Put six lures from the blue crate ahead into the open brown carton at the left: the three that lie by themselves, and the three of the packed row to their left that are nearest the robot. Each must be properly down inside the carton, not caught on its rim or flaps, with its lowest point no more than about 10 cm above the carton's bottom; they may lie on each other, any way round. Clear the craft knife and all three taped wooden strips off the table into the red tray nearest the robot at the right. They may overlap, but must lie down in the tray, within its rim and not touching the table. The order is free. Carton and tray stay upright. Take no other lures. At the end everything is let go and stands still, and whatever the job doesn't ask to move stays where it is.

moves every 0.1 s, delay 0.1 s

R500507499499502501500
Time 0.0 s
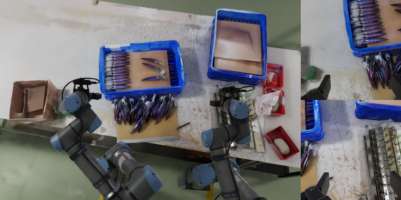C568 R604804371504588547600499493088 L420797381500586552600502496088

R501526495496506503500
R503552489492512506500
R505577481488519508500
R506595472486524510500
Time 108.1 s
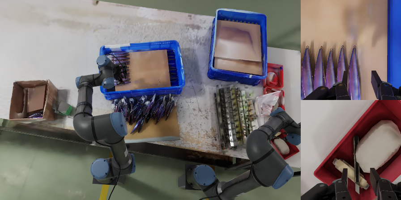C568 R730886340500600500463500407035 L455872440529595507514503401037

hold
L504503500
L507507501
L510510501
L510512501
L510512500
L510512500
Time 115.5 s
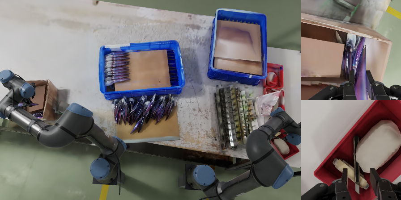C568 R730886340500600500463500407035 L308853385499599485528486405019

hold
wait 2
L499511500
L499537500
L501568499
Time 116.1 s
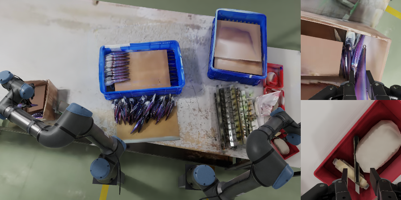C568 R730886340500600500463500407035 L307857384499599486528487405019

L506586497
L510582494
L510559494
L506529497
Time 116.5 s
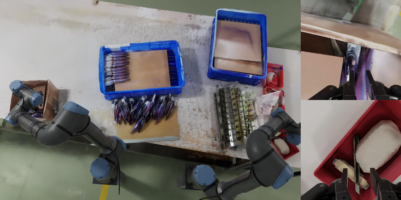C568 R730886340500600500463500407035 L310885383499599486528486405019

L502508500
hold
hold
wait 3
L500500500500500500514
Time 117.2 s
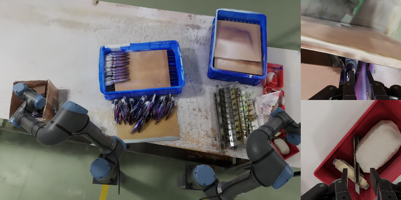C568 R730886340500600500463500407035 L311887382499599485528486405019

L500499500500500500514
L499493500500500500514
L498488500500500500505
L498489500
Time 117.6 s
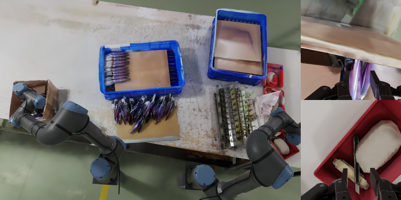C568 R730886340500600500463500407035 L310885383499599485528486405033

L499494500
hold
hold
hold
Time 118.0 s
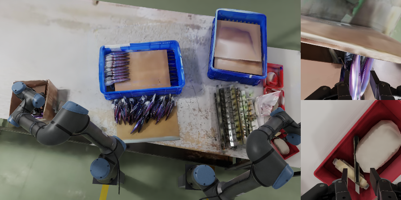C568 R730886340500600500463500407035 L310884383499599485528486405033

hold
L498491501
L494469503
L491442505
L492424505
